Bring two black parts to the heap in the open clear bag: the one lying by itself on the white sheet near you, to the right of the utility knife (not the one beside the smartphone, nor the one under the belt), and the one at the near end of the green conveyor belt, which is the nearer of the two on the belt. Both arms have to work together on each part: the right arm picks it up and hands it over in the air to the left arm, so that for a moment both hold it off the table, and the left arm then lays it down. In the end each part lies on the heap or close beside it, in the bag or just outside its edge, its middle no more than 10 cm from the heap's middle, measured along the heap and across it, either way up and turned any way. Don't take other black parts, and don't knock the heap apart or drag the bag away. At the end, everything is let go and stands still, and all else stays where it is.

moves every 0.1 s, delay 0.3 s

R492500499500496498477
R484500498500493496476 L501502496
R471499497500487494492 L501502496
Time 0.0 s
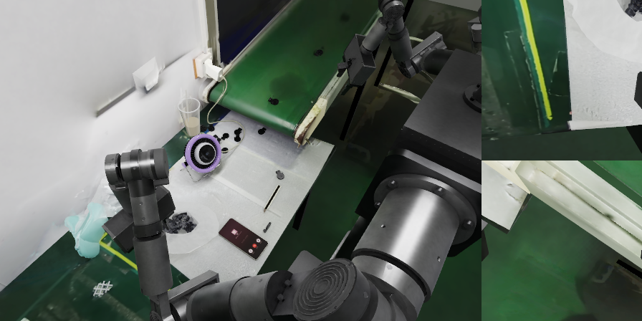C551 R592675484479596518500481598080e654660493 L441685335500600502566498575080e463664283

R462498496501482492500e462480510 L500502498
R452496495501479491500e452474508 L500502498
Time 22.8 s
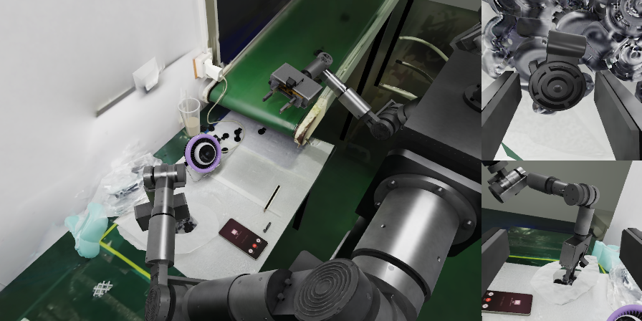C551 R522652429435502424425481564057e624687440 L438734366499600501594501533038e460660289

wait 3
L500492500
L500485500
L499474501
L499466501
L499458500
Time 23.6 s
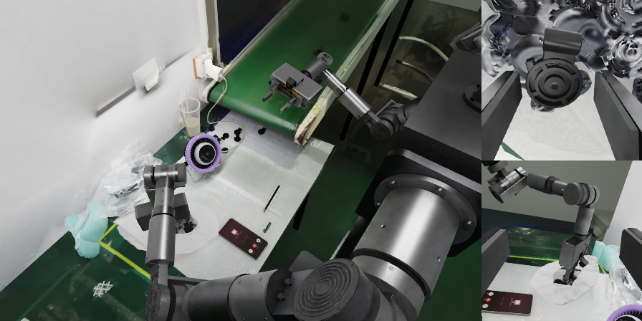C551 R522652429435502424425481564057e624687440 L439733366499600501595501533038e460659289

L499453500
L499458500
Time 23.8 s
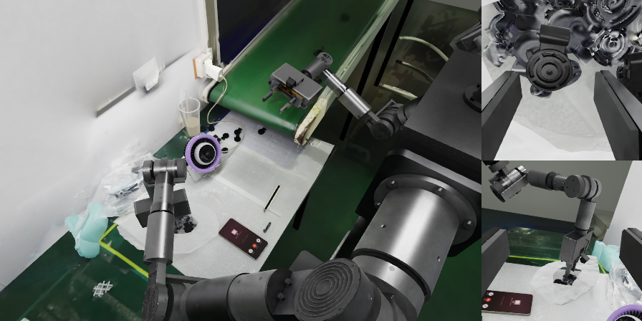C551 R522652429435502424425481564057e624687440 L440727366499600500595501532038e459658289

L499465501
L499475501
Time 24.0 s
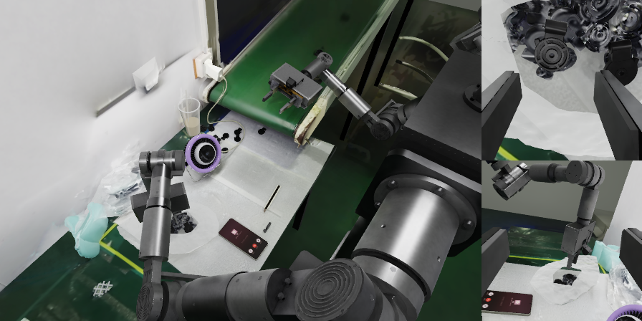C551 R522652429435502424425481564057e624687440 L440718366499600500595500532038e457655290

L500484501
L500492500
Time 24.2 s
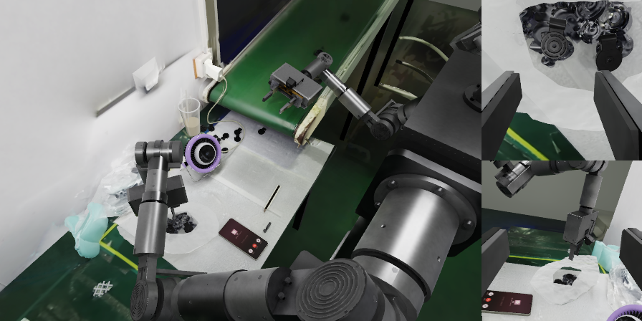C551 R522652429435502424425481564057e624687440 L440710366499600500595501532038e455652290

L499498500
hold
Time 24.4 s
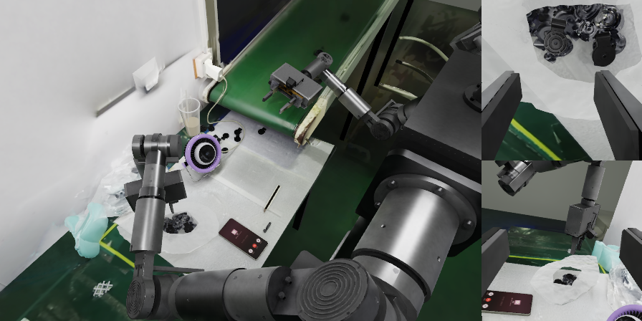C551 R522652429435502424425481564057e624687440 L440705366499600501595501532038e454650291

hold
hold
